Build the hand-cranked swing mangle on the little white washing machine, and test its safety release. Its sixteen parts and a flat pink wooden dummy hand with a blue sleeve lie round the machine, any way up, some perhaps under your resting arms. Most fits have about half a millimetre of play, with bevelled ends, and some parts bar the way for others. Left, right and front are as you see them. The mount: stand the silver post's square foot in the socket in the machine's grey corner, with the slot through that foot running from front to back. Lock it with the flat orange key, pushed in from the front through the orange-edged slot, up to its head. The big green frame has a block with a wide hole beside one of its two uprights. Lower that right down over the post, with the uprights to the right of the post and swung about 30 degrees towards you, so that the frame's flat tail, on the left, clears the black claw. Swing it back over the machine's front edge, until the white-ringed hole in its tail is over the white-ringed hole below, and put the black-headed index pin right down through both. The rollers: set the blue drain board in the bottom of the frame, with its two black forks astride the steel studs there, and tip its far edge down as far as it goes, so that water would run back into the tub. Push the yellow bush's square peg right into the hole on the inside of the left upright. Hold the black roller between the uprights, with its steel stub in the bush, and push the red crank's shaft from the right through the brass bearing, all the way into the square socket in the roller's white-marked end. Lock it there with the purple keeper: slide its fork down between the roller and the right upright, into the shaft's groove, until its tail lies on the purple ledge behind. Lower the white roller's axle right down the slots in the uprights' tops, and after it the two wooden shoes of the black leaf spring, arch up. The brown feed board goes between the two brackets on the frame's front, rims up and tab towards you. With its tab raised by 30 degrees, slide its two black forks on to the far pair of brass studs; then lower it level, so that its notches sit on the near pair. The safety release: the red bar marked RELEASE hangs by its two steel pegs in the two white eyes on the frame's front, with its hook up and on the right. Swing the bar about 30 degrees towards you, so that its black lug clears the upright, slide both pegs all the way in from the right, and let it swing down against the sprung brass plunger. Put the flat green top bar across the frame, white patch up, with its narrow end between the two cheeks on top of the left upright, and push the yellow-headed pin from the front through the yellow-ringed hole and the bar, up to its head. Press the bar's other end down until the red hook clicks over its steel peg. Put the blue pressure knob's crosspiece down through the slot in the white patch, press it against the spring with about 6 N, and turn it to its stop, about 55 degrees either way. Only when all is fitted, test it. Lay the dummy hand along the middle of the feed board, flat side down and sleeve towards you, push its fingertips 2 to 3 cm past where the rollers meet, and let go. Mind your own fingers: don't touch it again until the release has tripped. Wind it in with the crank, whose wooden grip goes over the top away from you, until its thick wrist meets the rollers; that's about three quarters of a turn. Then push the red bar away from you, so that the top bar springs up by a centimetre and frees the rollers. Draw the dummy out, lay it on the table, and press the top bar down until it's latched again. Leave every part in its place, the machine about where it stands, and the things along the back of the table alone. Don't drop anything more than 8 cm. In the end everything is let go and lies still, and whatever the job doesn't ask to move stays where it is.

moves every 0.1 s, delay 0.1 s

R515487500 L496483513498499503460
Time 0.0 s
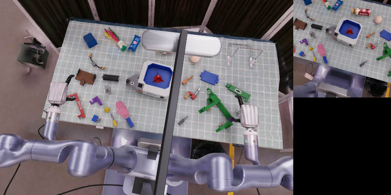C573 R611746309450572547502446584102e623678235 L409740332548577543505448585103e387671258

R530473499 L492467527497497506460
R540467500 L490460538497496508466
R539467500 L492466539495496509483
R539467500 L495468542494495510494
R539467500 L498469543494495510500
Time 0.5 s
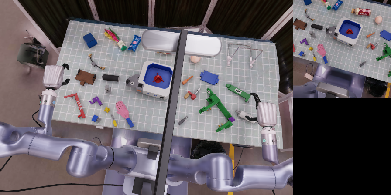C573 R628732309448571548503446584102e623666235 L405724350533586540506456590043e392651266

R524480500 L503475539494495509500
R509493500 L506480534495495509500
L508485530495496507500
L512487530494495508500
L517489530493494511500
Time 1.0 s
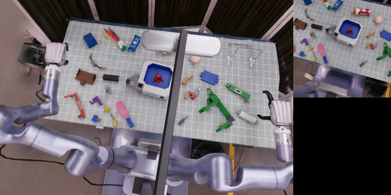C573 R634726309450572548502446584102e622661235 L407715366515593533505466594043e401638274

L519492522495496506500
L522498516496496505500
L521504513494495509500
L524504511495496506500
L517505505496496504500
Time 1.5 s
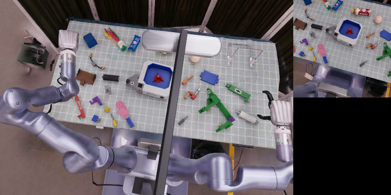C573 R634726309450572548502446584102e622661235 L416713376496597524502476597043e410635285

L513507501497497504500
L512507500498498504500
L509506500498498503500
L507505500498498502500
L506504500498498502500
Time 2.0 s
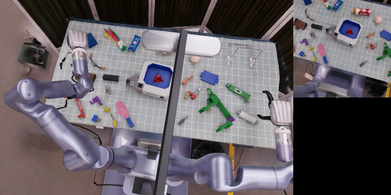C573 R634726309450572548502446584102e622661235 L422716377489598519499481598043e417637293

L506504499499499503500
L506504499499499503500
L506504499498499502500
L504502500
hold
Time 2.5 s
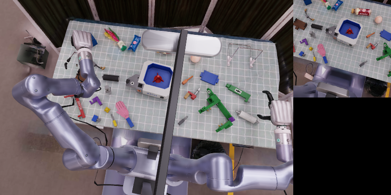C573 R634726309450572548502446584102e622661235 L425718377484597516498484599043e420638297

hold
hold
L513507496497497500500
L526513492493494499500
L532514491492495498500
L525516488494496501500
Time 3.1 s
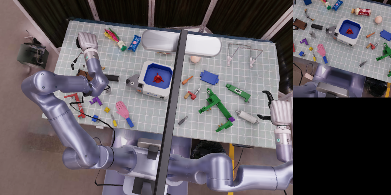C573 R634726309450572548502446584102e622661235 L432721375484598509493490599043e426640301

L523521484494496503500
L522524483494497503500
L519523482496497504500
L516525480496497506500
L515524480496498506500
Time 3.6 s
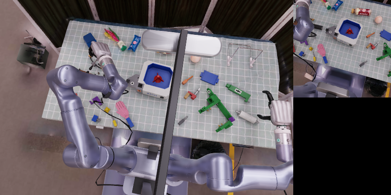C573 R634726309450572548502446584102e622661235 L443733366477597498486499599043e441649310

L512524479496498507500
L510526478497498508500
L510526478497499508500
L508526477498499509500
L506526477499499509500
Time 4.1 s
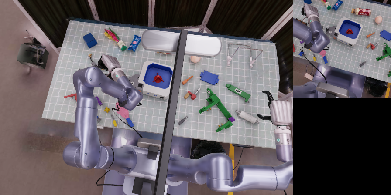C573 R634726309450572548502446584102e622661235 L449745356465593492484502599043e455661314

L505526477499500509500
L502526481500500508500
L500526485500500507500
L499522488500500505500
L499514493500501503500
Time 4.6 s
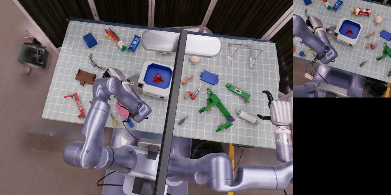C573 R634726309450572548502446584102e622661235 L450758346453588491483501598043e467678313

L496511496
L494511499
L493511499
L495509500e503504498
L496507500e504502498
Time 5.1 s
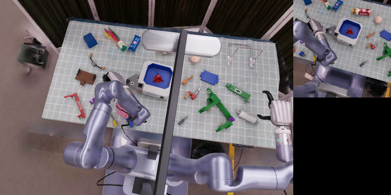C573 R634726309450572548502446584102e622661235 L448764344451587491483501599043e468684311

L497506499
L497507499
L496507499
L497506500
L498503500
